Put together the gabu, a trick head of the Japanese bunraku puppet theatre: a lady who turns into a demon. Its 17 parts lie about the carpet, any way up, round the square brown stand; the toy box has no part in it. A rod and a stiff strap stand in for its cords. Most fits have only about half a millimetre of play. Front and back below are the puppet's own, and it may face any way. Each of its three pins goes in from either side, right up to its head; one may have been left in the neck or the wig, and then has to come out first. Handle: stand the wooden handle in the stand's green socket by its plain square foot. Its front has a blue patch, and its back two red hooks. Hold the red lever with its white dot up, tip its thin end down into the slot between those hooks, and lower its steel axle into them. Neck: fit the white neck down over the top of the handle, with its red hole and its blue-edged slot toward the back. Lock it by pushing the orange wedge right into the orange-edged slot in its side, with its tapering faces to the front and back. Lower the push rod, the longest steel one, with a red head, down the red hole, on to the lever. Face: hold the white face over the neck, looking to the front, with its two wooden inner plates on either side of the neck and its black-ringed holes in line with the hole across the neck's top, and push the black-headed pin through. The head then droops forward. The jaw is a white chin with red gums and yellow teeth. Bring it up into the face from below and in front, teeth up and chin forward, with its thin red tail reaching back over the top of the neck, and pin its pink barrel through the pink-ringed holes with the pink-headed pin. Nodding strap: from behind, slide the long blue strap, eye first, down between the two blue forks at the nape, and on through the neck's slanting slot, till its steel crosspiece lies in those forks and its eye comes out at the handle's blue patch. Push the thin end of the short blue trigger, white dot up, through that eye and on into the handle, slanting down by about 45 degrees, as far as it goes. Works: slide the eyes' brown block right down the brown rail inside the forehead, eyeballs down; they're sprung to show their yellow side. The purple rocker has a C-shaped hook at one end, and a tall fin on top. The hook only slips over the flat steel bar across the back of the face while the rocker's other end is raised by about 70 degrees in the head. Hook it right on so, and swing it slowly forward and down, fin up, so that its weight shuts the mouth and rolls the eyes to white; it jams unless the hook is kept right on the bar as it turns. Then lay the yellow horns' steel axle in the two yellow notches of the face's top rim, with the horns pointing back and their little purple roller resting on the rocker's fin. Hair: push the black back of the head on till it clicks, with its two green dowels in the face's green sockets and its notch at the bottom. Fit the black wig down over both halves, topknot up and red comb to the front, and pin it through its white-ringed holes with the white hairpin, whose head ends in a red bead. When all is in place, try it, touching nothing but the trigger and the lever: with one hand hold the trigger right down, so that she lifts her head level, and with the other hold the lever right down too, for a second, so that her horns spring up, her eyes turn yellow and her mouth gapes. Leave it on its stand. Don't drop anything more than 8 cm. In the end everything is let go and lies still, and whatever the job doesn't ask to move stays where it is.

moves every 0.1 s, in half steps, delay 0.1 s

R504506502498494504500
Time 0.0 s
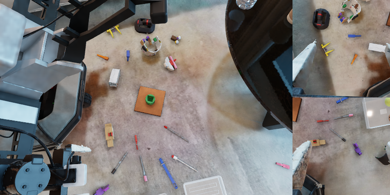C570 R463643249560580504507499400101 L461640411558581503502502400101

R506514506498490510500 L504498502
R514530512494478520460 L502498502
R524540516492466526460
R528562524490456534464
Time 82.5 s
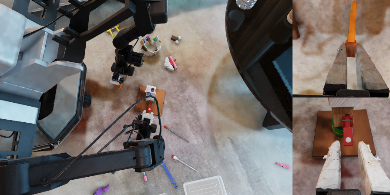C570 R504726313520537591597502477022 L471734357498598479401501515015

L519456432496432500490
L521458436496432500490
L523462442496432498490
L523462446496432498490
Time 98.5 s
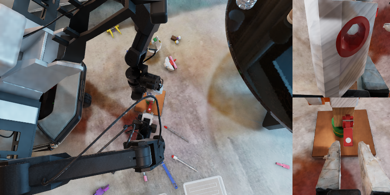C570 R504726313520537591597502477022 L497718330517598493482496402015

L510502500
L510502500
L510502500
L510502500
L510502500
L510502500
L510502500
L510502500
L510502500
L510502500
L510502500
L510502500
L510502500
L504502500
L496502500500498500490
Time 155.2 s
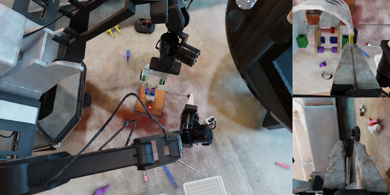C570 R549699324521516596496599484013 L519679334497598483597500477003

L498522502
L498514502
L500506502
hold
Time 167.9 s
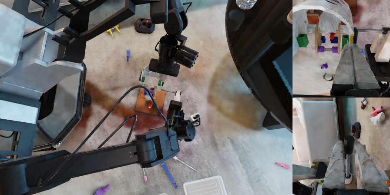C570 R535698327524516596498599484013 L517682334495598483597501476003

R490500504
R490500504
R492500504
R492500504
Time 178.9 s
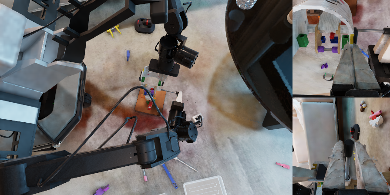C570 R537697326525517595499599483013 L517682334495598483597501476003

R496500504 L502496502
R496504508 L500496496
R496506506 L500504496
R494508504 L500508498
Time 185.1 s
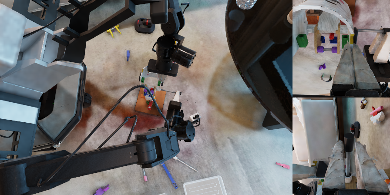C570 R535697327524517596499599483013 L517682334498599483598498478003

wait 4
R498502500502500500500
R494504500502500504500
R494502498
R494500498
R494500500
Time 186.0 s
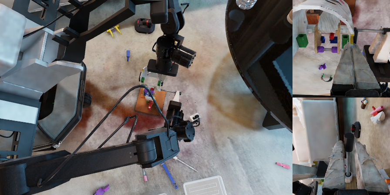C570 R535697327524517596498599483013 L517682334498599483597498478003

R492500502500500500500
R490502502
R488506504
R488506504
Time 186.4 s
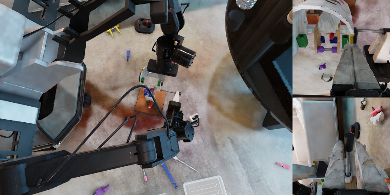C570 R534697327525517595499599483013 L517682334498599483597498478003

R490504504
R490504504
R490504504
R490506504
R490506504
R490504504
R490504504
R490504504
R490504504
R490504504
R490504504
R490506504
R496502502
R500502500
hold
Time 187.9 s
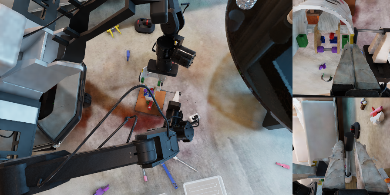C570 R534697327524517595499599483013 L517682334498599483598498478003

R500504500502500502500
hold
hold
R500504500500500502500
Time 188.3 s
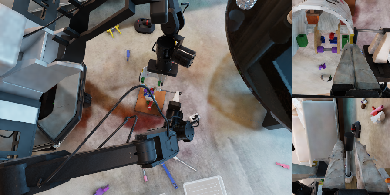C570 R534697327524516596498599484013 L517682334498599483598498478003

hold
hold
hold
hold
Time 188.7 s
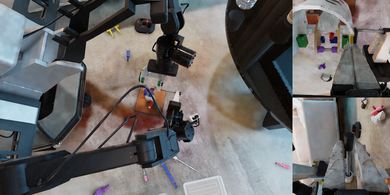C570 R534697327524516596498599484013 L517682334498599483598498478003

hold
R500504498
R502504498
R504506498
R504506498
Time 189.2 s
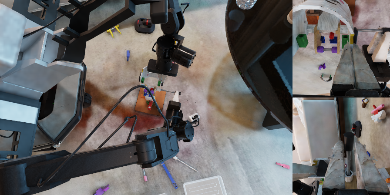C570 R534697327523516596497599485013 L517682334498599483598498478003

R504504498
R512502492496504498500 L494500500
R518500488496506496500 L494500498
R516502490496506496500 L494500498
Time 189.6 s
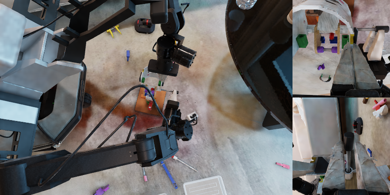C570 R532698328521515597495599486013 L517682334499599483598497479003

R512502490 L494500498
R512502490 L496500500
R508502494
R508502494
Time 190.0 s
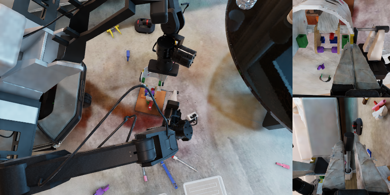C570 R532698328522515596496599485013 L517682334499599483598497479003

R508502494
R506502494
R504502494
R504502496
R504502496
R502502496
R502502496
R502502496
R504500498
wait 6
R500500500500500500490
R498500500
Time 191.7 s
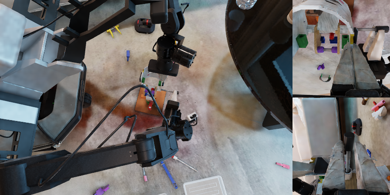C570 R532698328522516596496599485013 L517682334499599483598497479003

R498500500500500500517
R498500500500500500517
R496498502502498500512
R484490518506494500500
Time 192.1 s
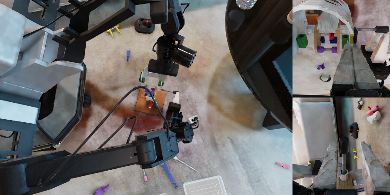C570 R535700325526519595496598482028 L517682334499599483598497479003

R484492520506494502500
R488494514
R492496508
R498498504
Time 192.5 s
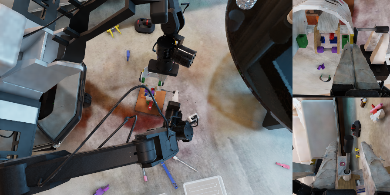C570 R533698327524517596496599484028 L517682334499599483598497479003

R498500502
hold
hold
hold
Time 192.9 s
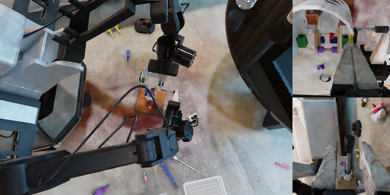C570 R533698327523516596496599484028 L517682334499599483598497479003

R506500498
R514500498
R518500496
R520500494
R512502494
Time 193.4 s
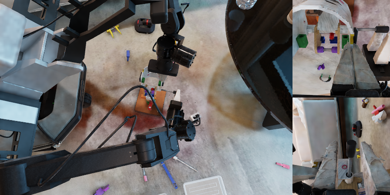C570 R536697328523516596496599485028 L517682334499599483598497479003

R506504492
R502506494
R502506494
R502504494
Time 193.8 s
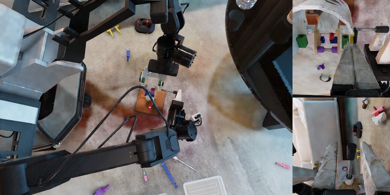C570 R536697328523515596496599485028 L517682334499599483598497479003

R502504494
R502502494
hold
hold
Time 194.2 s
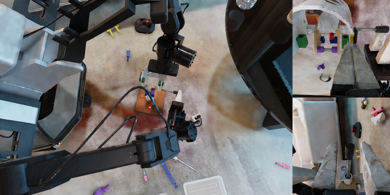C570 R537698327523516596496599484028 L517682334499599483598497479003

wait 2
R500500500500500500495
R500500500500500500495
R500500500500500500495
R500500500500500500495
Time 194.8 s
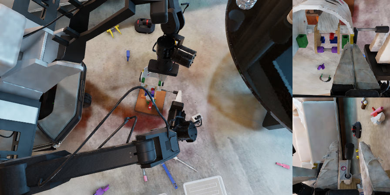C570 R537698327523516596496599485023 L517682334499599483598497479003

R500500500500500500495
R500500500500500500495
R500500500500500500495
R500500500500500500495
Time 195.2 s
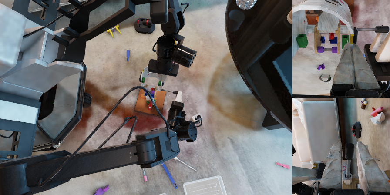C570 R537698327523516596496599485016 L517682334499599483598497479003

R500500500500500500495
R500500500500500500495
R500500500500500500495
R500500500500500500495
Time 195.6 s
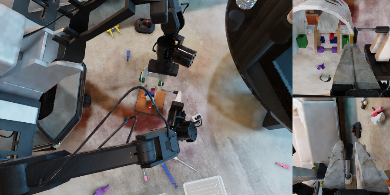C570 R537698327523516596496599484013 L517682334499599483598497479003

R500500500500500500495
R500500500500500500508
hold
hold
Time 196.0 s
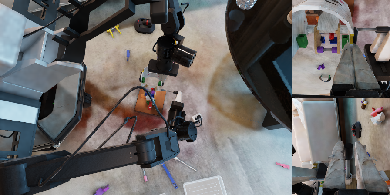C570 R537698327523516596496599484013 L517682334499599483598497479003

hold
R500502500
R498504500498504500500
R494502500
R492498502
R488498504
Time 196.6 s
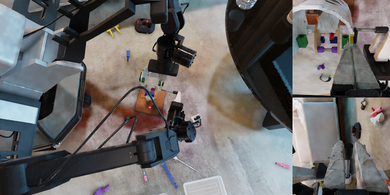C570 R536698327524516596496599484013 L517682334499599483598497479003

R486500506500500498500
R482502508
R482500508
R484500508
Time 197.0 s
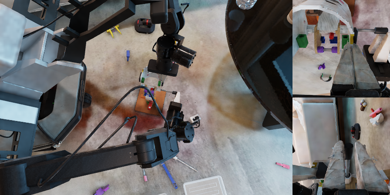C570 R535698326526516595497599484013 L517682334498598483598498478003

R488500508
R488500510
R490502510
R490500510
R490500510
R490500508
R492500508
R492500506
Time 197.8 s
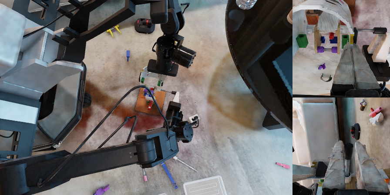C570 R534698326526517595497599484013 L517682334498599483598498478003

R494500504
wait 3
R500500500
R498498500498502498500
R494498502
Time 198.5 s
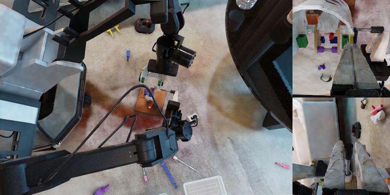C570 R533698327526517595497599484013 L517682334499599483598498478003

R488500502
R486502504
R492500502
R492500502
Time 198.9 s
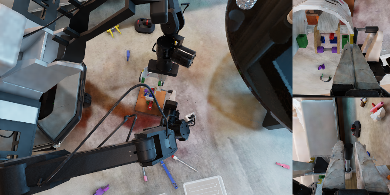C570 R531698328525517595497599483013 L517682334499599483598497479003

R490500502
R488502504
R484504506
R490504504
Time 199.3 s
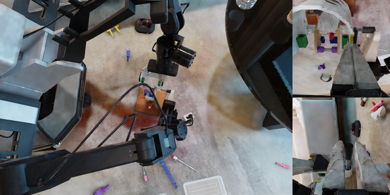C570 R529698328526517595498599483013 L517682334499599483598498478003

R494504504
R496504502
R496504502
R496504502
R496504502
R496504502
R496504502
R496502502
R496502502
R498502502
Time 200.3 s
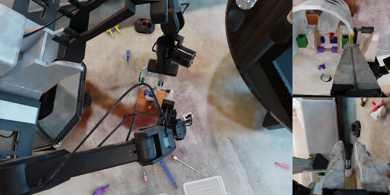C570 R529698328527517595498599483013 L517682334499599483598498478003

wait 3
R494502502
R490502502
R484502502500500500500
R480502504
R484502502
R486502500
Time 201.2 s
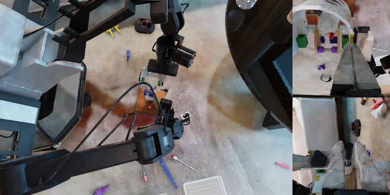C570 R526698329527517595498599483013 L517682334499599483598498478003

R484502500
R484502502
R484502502
R484502500
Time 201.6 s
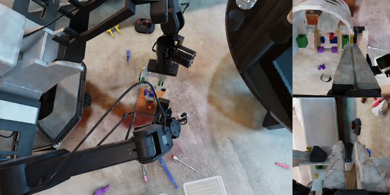C570 R523698330527517595498599483013 L517682334499599483598498478003

R490502500
R496502498
R496502498
R496502498
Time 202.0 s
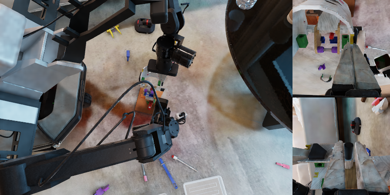C570 R523698330527517595498599483013 L517682334499599483598498478003

R496502498
R496502498
R496502498
R496502498
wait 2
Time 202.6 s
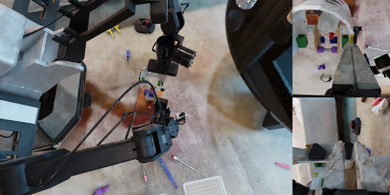C570 R522698330527517595498599483013 L517682334499599483598498478003

R504500498500500498490
R512496498498502498490
R512496498498502498507
R510498498498502498507
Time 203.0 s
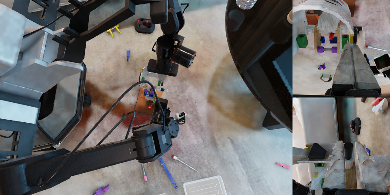C570 R522698330527517595498599483013 L517682334499599483598498478003

R510496498500502498505
R520492494498504494500
R526492492498504492500
R526492492498506492500
